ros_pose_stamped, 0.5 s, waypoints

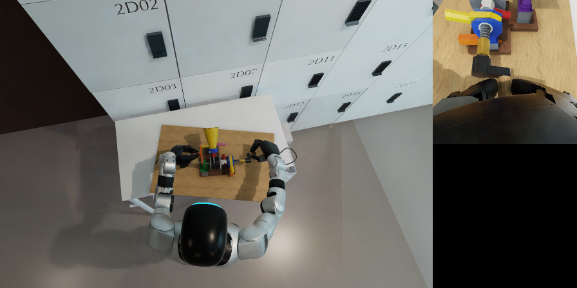R 386 -166 61, -10 70 -71, 98 17 3, 15, tips -26 75 134, -25 95 126, -55 42 57. L 346 76 115, 18 -98 -3, 74 15 -66, 13, tips 24 71 127, 29 93 125, 56 43 50. Camera -14 -21 1181, 36 2 -93, 8 -100 1
right_pose: {position: {x: 0.3863, y: -0.1663, z: 0.0612}, orientation: {x: -0.591, y: -0.711, z: -0.258, w: 0.283}}
right_gripper: {position: 0.0148}
right_thumb: {thumb_x: -0.0260, thumb_y: 0.0747, thumb_z: 0.1335}
right_index: {index_x: -0.0255, index_y: 0.0955, index_z: 0.1256}
right_middle: {middle_x: -0.0554, middle_y: 0.0418, middle_z: 0.0567}
left_pose: {position: {x: 0.3458, y: 0.0757, z: 0.1149}, orientation: {x: 0.238, y: 0.677, z: -0.605, w: 0.344}}
left_gripper: {position: 0.0134}
left_thumb: {thumb_x: 0.0244, thumb_y: 0.0708, thumb_z: 0.1267}
left_index: {index_x: 0.0292, index_y: 0.0934, index_z: 0.1250}
left_middle: {middle_x: 0.0563, middle_y: 0.0426, middle_z: 0.0500}

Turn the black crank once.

right_pose: {position: {x: 0.3691, y: -0.1713, z: 0.0960}, orientation: {x: -0.589, y: -0.712, z: -0.261, w: 0.279}}
right_gripper: {position: 0.0000}
right_index: {index_x: -0.0256, index_y: 0.0957, index_z: 0.1257}
left_pose: {position: {x: 0.3458, y: 0.0759, z: 0.1149}, orientation: {x: 0.238, y: 0.677, z: -0.605, w: 0.344}}
left_gripper: {position: 0.0000}
left_index: {index_x: 0.0293, index_y: 0.0939, index_z: 0.1251}
